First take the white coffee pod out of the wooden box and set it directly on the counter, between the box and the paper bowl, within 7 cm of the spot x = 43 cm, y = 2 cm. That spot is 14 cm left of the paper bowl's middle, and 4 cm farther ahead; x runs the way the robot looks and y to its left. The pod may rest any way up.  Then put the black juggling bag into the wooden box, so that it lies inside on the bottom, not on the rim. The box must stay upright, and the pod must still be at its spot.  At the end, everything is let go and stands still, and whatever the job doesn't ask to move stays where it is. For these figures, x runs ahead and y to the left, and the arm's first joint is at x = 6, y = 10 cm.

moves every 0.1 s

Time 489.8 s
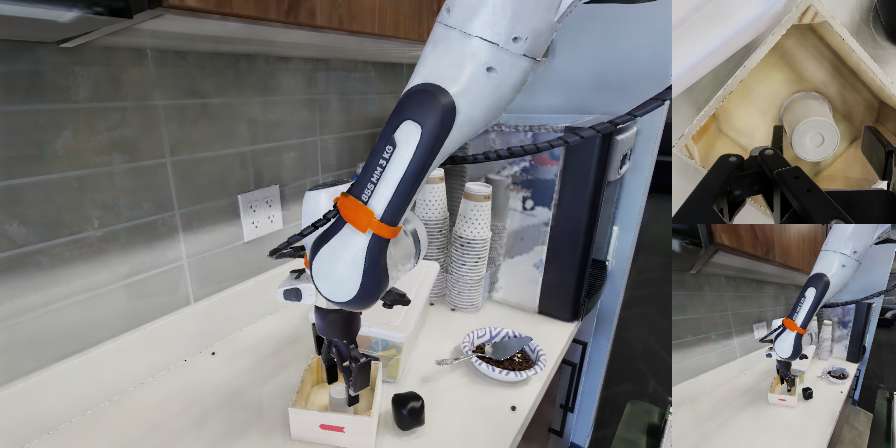C519 R502621381502600497552497415058e568471340

R496512504
R496512504
R496513504
R496510504
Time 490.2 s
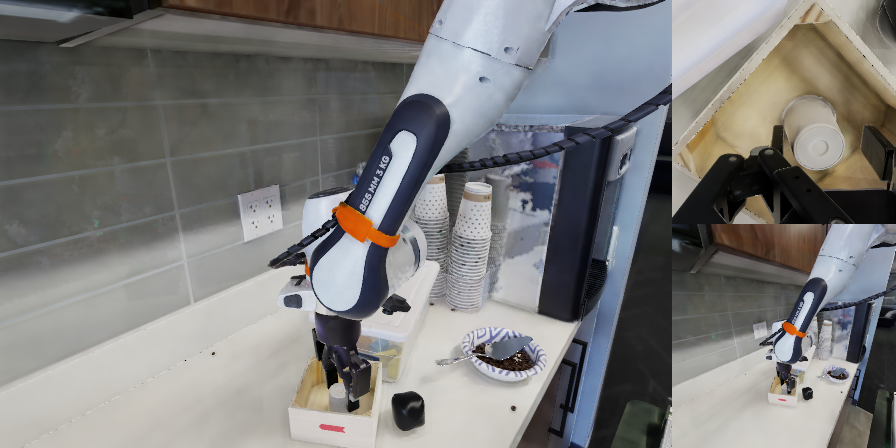C519 R502623382502600498552497415058e566472341

R496507504
R496504503
R496503503
R497502502
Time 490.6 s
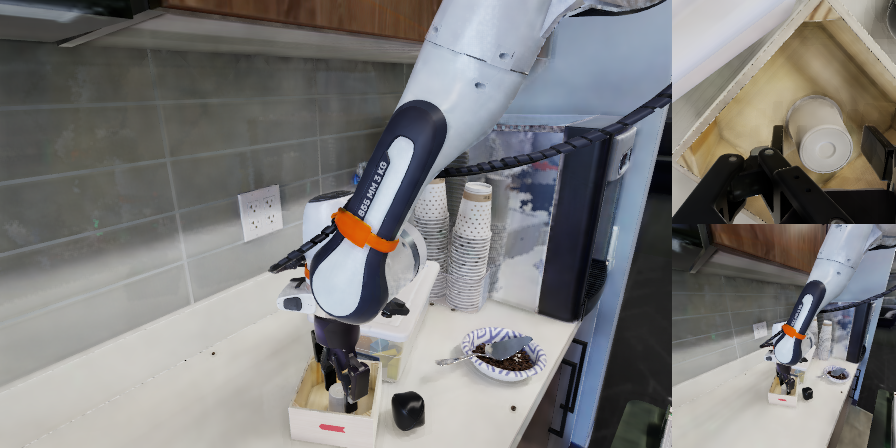C519 R501625382501600499552498415058e565473342

R499502501
hold
hold
hold
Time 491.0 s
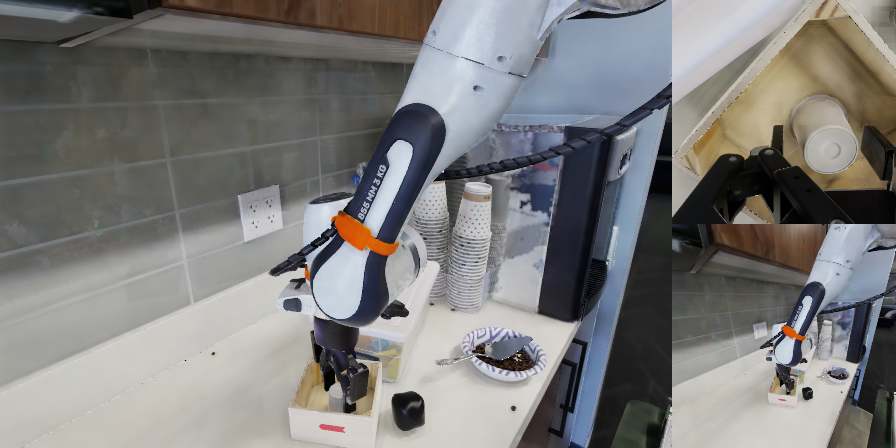C519 R501625383500600499552499415058e565473342

hold
hold
hold
hold
hold
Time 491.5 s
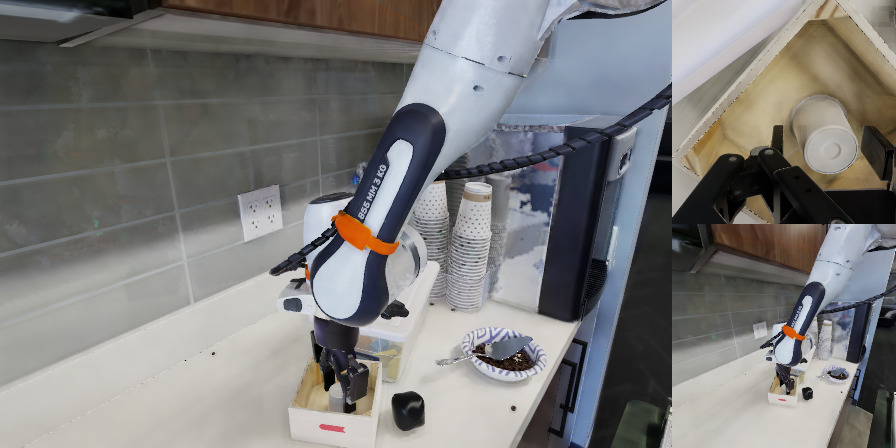C519 R501625383500600499552499415058e565473342

hold
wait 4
R500498500500500500460
R500498500500500500460
R500498500500500500460
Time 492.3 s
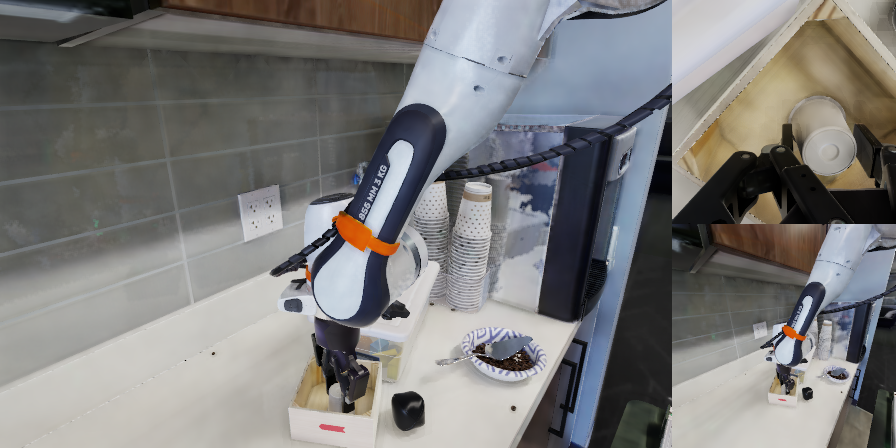C519 R501625382500600499552499415041e565473342

R500498500500500500460
R500498500500500500464
R500499500500500500467
R500499500500500500467
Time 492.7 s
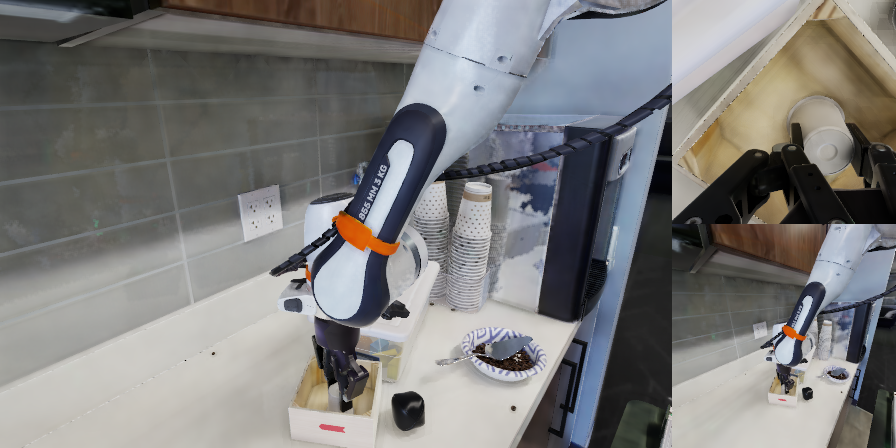C519 R501625383500600499552499415033e565473342

R500499500500500500467
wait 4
R501487501
R500475503
R503457503500503499490
R506443502500507499490
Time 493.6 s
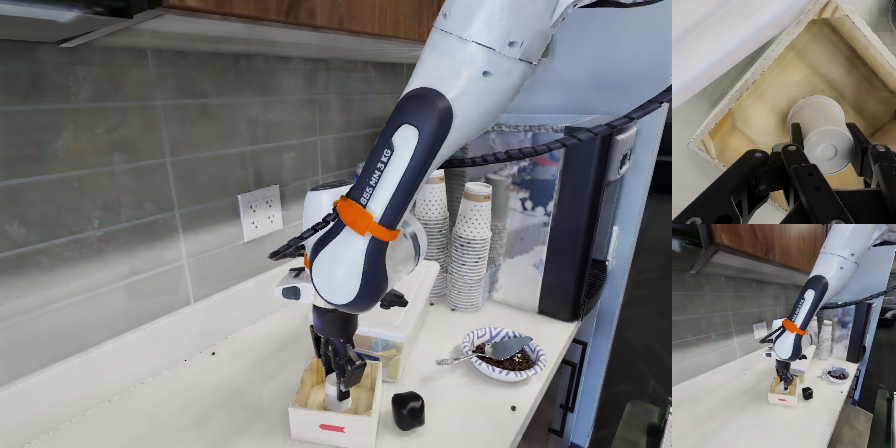C519 R500619384499600499552500414033e569470340

R519444499500515499490
R532451496500522498490
R546468491499526498490
R553481488499528498490
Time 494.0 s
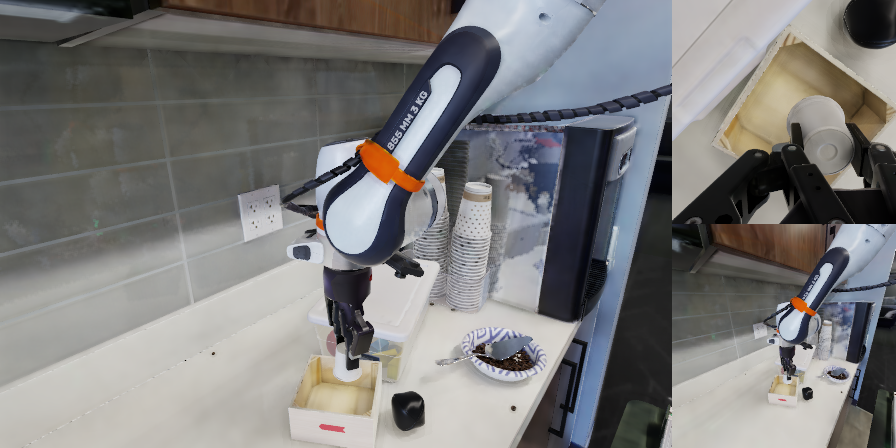C519 R507605384498600499535500406033e580464333

R542491489499522498490
R542496490499522498490
R542498492500524499490
R533499495500520499490
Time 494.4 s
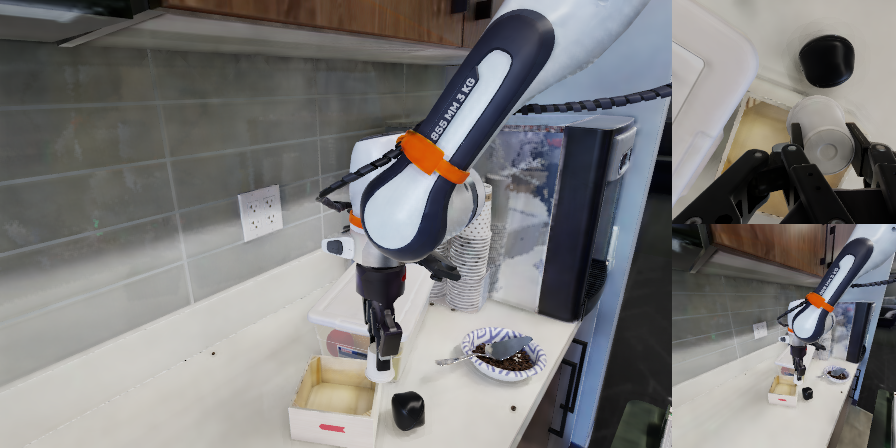C519 R519604381500600498515498401033e589461329

R536500499501521500490
R539501501502524500490
R531501502502519500490
R535502505502521500490
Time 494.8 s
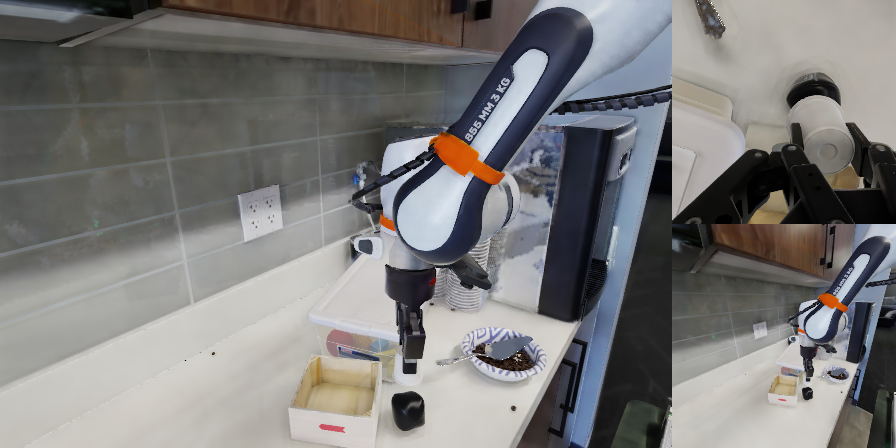C519 R530605380500600497495497400033e594459327

R538502508502523500490
R530501508502519500490
R533504510502520500490
R535506512503523500490
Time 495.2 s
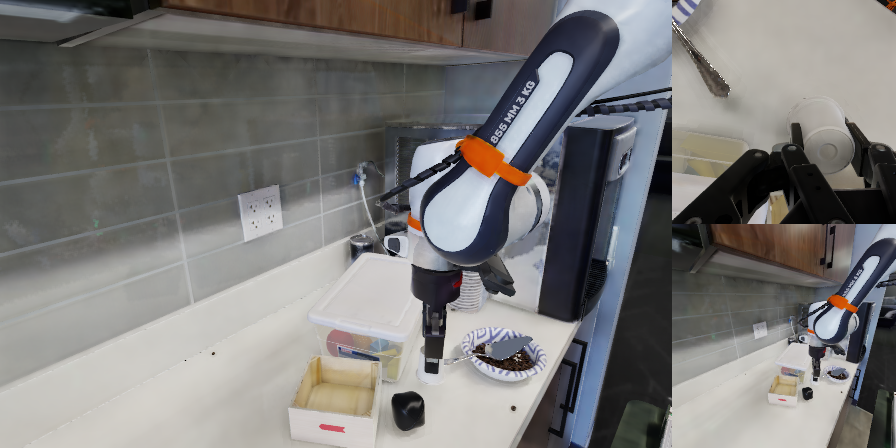C519 R540607382500600497476497403033e598459325

R528505510503519500490
R530512511502520500490
R530518511502523500490
R522516510502518500490
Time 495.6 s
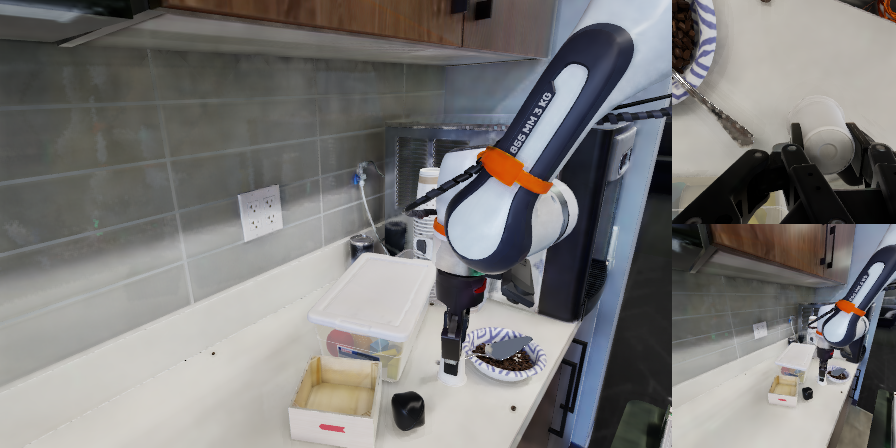C519 R549610384499600498458498409033e599459326

R517523509501517499490
R511527508501515499490
R506526507500513499490
R504528507500509499490
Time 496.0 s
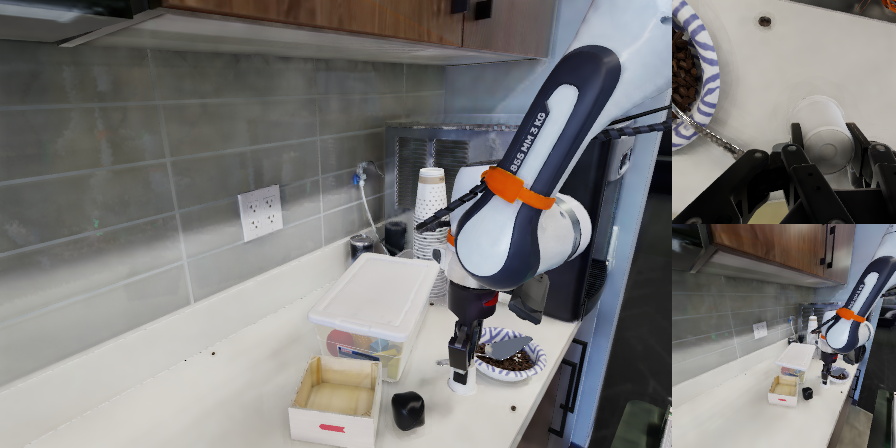C519 R553616384498600499447498415033e596460329

R501526507500506499490
R499523507501503499490
R497521506
R495518506
